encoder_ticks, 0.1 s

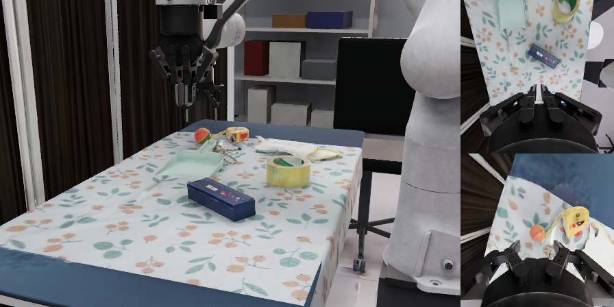R joints 14 34 -18 -103 15 134 6, 650 -270 81, -2 2 -100, -88 -47 1, 75. L joints -11 -15 9 -142 3 126 41, 441 238 246, -1 0 -100, -100 -1 1, 12. Camera 15 1061 406, 36 -89 -28, -93 -38 0
2204,2440,1847,877,2220,3574,2113,75,1926,1872,2147,437,2080,3482,2510,12

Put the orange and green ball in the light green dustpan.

2179,2447,1873,877,2193,3596,1969,75,1926,1872,2147,437,2080,3482,2510,12
